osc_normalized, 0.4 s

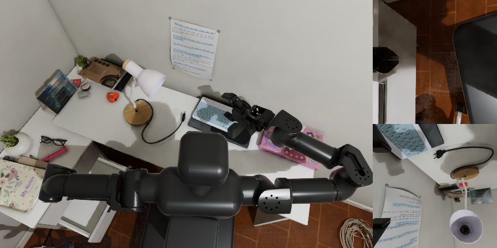R 401 -106 217, 61 71 -35, 27 23 93, 101. L 92 378 -207, 8 20 -98, -94 34 0, 0. Camera -164 47 1064, 47 1 -88, 3 -100 1

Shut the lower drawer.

[0.000, 0.000, 0.000, 0.000, 0.000, 0.000, -0.96, 0.019, 0.037, -0.156, 0.042, -0.013, 0.011, 1.00]
